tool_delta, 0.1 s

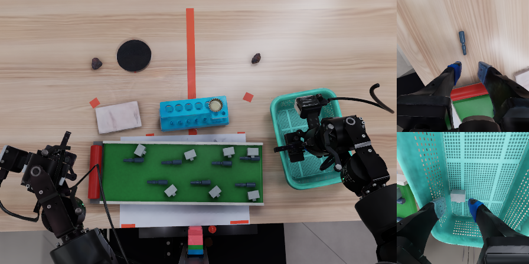R 238 816 100, -11 99 -1, 98 11 18, 37. L -296 793 48, -25 97 8, 32 0 95, 25. Camera 856, 1 99 17, 100 -1 0

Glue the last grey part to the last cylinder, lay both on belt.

R500500500500500500501 L504498507503500491499
